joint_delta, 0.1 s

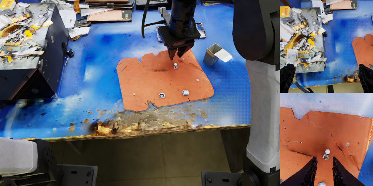R joints 22 124 98 -66 -2 3, 373 -69 45, -4 2 -100, 33 -94 -3, 26. L joints 13 76 100 -84 7 10, 275 273 318, 49 -1 -87, 0 -100 1, 94. Camera -82 -3 545, 53 6 -85, 6 -100 -3

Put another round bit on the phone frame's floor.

R505479479516519506499
